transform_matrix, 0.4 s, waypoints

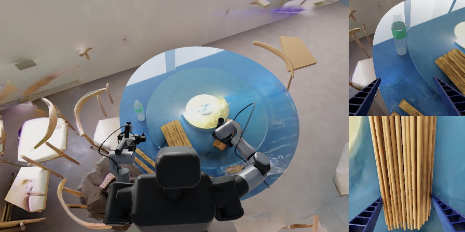R 411 -357 15, 18 -14 -97, -62 -78 0, 89. L 440 224 191, 82 -11 -56, -14 -99 0, 103. Camera -129 -11 1348, 50 -2 -86, -5 -100 -1
right matrix: 0.762 -0.622 0.179 0.411 -0.606 -0.783 -0.142 -0.357 0.229 0.000 -0.973 0.015; gripper: 0.089
left matrix: 0.556 -0.135 0.820 0.440 -0.072 -0.991 -0.114 0.224 0.828 0.004 -0.561 0.191; gripper: 0.103

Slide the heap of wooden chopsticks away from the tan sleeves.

right matrix: 0.771 -0.590 0.241 0.430 -0.561 -0.808 -0.181 -0.367 0.301 0.004 -0.953 0.016; gripper: 0.084
